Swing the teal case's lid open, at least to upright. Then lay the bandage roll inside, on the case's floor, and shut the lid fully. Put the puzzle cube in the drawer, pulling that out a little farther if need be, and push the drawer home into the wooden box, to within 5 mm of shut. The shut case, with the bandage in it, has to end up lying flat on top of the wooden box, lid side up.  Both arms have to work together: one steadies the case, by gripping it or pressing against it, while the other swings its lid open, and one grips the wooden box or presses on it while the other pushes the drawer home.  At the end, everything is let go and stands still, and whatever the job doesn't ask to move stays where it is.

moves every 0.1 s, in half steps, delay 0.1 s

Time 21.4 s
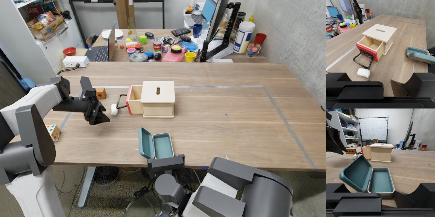C546 R496651329489513599599498511071 L435636371576551540547500412067

L447498566522492473500
L461494550518494479500
L467490544516496486500
L473482531511496490500
L475476526511498494500
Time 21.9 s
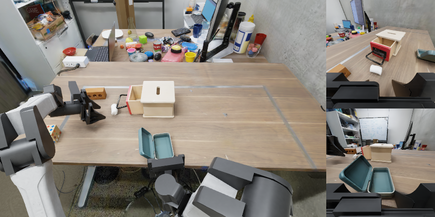C546 R496651329489513599599498511071 L427642381580535548551499414071

L488482515508500499500
L499492504503500501500
L499494503
L495494504
L492494503
L492494503
L492494503
L492494503
L492494503
L492494503
L494494502
L494494502
L494494502
L494494502
L494494502
L497494503
L497494503
L497494503
L497494503
L497494503
L502494510504502501500
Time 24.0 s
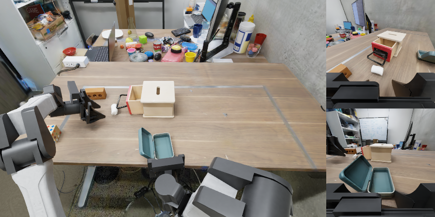C546 R496651329489513599599498511071 L427642382581533548552499414071

L507492519504504501500
L515494529506506500500
L524500536508508499500
L538508541508512497500
L546514545505514496500
L545514543505512496500
